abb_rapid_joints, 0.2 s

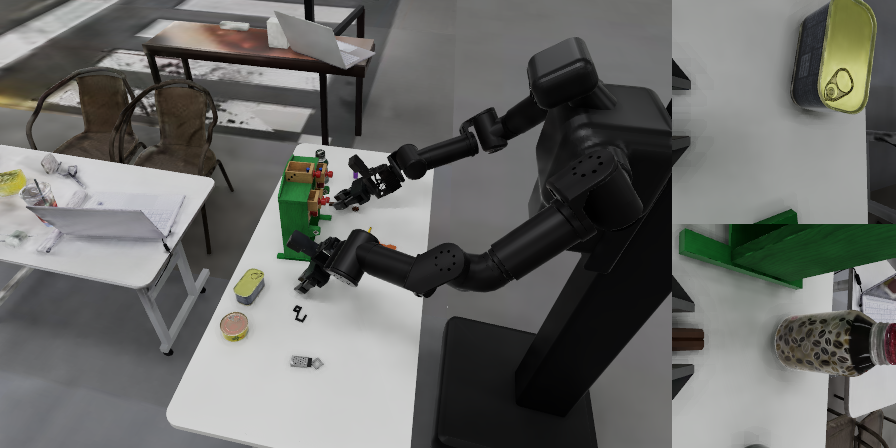R joints -28 -27 44 -67 -49 18 -16, 610 -209 18, 80 11 -58, 14 -99 0, 37. L joints -48 22 -60 -54 78 34 31, 623 180 20, 58 0 -82, 0 -100 0, 33. Camera 330 950 1042, 17 -70 -69, -97 -24 0
T_ROB_R: MoveAbsJ [-27.9,-26.7,43.6,-66.7,-48.7,17.6,-15.9], vmax, fine, tool0;
T_ROB_R: g_MoveTo 36.9;
T_ROB_L: MoveAbsJ [-48.2,22.1,-59.9,-53.5,78.0,34.1,31.2], vmax, fine, tool0;
T_ROB_L: g_MoveTo 33.2;

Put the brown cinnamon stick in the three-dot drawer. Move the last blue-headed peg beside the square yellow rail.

T_ROB_R: MoveAbsJ [-28.0,-26.5,43.6,-66.3,-48.7,17.7,-15.8], vmax, fine, tool0;
T_ROB_R: g_MoveTo 32.6;
T_ROB_L: MoveAbsJ [-48.7,21.4,-60.2,-52.0,77.5,33.8,30.4], vmax, fine, tool0;
T_ROB_L: g_MoveTo 29.4;
